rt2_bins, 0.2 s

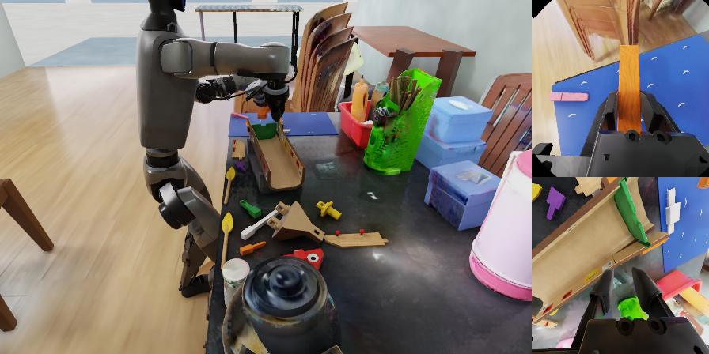R 273 -49 142, 16 16 -97, 69 69 23, 26. L 356 226 67, 48 52 -71, 74 -68 0, 28. Camera -124 -886 519, 33 78 -54, 92 -39 0

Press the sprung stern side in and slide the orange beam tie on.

0 128 121 126 144 139 107 174 121 116 133 129 128 100 255
